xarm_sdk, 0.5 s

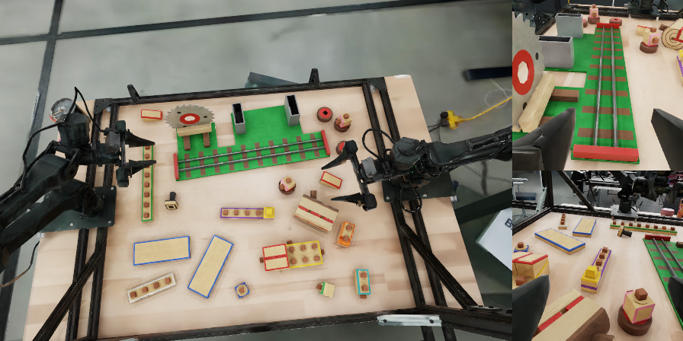R -27 -218 146, -12 98 -18, 99 14 7, 80. L 110 259 131, 10 -94 -34, -99 -11 3, 53. Camera -261 -15 890, 36 -2 -93, -9 -100 -2
right.set_servo_cartesian([-27.2, -217.5, 146.4, 160.5, -78.8, 117.1])
right.set_gripper_position(850)
left.set_servo_cartesian([110.3, 259.3, 131.1, 175.5, -70.2, -79.4])
left.set_gripper_position(565)

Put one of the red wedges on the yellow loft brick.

right.set_servo_cartesian([-27.2, -217.5, 146.3, 160.5, -78.7, 117.1])
left.set_servo_cartesian([188.3, 296.3, 103.6, 178.1, -59.7, -85.0])
left.set_gripper_position(568)
